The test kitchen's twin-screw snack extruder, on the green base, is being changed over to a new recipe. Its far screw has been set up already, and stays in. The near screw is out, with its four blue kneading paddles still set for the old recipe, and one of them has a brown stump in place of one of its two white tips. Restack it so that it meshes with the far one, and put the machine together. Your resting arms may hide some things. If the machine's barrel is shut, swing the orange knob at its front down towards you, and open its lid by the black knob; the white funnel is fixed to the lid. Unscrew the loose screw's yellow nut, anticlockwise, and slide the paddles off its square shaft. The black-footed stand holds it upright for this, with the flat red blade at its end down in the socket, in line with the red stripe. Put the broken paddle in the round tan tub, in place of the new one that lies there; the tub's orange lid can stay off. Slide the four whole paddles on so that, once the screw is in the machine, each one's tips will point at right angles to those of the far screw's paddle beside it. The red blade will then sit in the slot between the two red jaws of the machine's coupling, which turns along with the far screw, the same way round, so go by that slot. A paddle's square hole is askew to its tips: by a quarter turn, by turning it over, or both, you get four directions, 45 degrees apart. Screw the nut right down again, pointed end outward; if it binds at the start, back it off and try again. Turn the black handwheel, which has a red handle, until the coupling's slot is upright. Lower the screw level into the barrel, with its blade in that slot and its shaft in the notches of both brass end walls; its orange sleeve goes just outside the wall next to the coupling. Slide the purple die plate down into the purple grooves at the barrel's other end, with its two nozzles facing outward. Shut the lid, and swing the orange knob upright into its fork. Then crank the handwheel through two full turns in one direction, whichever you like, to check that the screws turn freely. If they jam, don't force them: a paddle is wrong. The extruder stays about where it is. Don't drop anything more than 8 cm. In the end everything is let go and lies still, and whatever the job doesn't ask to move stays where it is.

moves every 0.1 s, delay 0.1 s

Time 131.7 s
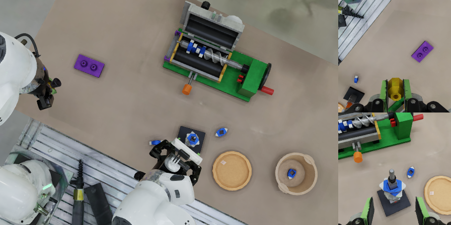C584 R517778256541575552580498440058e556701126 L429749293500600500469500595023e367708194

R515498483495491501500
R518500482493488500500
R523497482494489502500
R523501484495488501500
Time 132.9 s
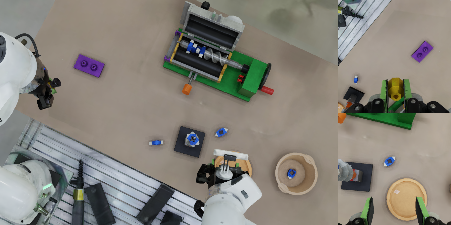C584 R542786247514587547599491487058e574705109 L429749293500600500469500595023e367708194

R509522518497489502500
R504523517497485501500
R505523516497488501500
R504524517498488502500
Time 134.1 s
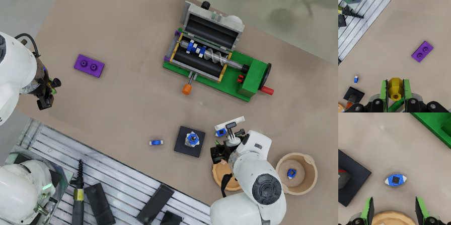C584 R546813265487591539593498536058e577699143 L429749293500600500469500595023e367708194

R500512509499494501500
R499510509500495501500
R499506507500496501500
R500506505500496500500
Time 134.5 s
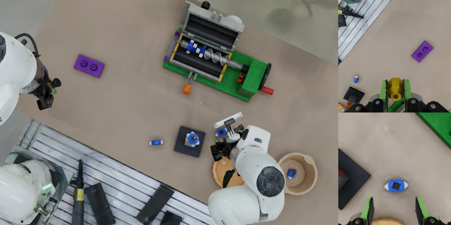C584 R546817267483591537590500543058e576699148 L429749293500600500469500595023e367708194

R500506505500496500500
R500506506500497500500
R500506506500497501500
R500504504
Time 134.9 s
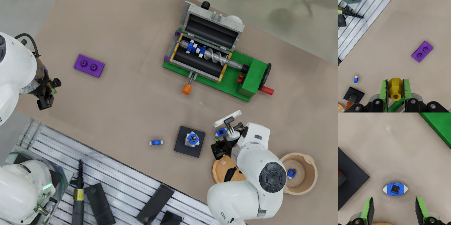C584 R546820268481591536588500548058e575699151 L429749293500600500469500595023e367708194

R500501503
hold
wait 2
R498507504
R497514507501500499500
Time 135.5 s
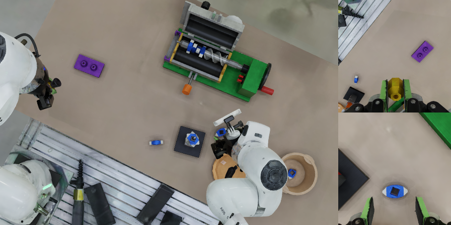C584 R546820269479591535587501549058e574699154 L429749293500600500469500595023e367708194

R496518509
R497514508
R499505504
R500504503
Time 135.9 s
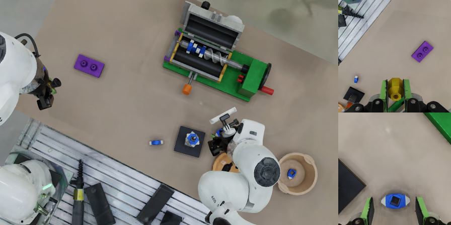C584 R544826272481591536587499548058e568700159 L429749293500600500469500595023e367708194

R499506502
R498508503
R499507505
R499506504
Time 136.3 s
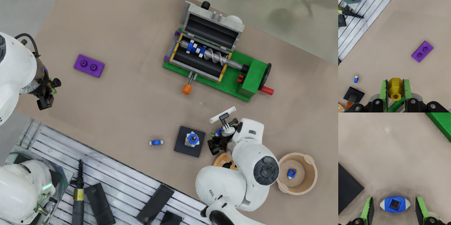C584 R544828272480591536587500549058e565701161 L429749293500600500469500595023e367708194

R499506504
R498504502500499499460
R499502502500499499460
R500500500500500500460
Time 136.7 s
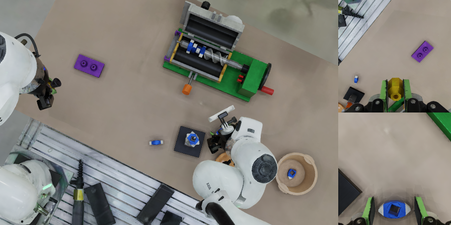C584 R544830273481591536587499549050e562701163 L429749293500600500469500595023e367708194

R501500500500500500460
R500500500500500500460
R500500500500500500460
R500488500500500500460
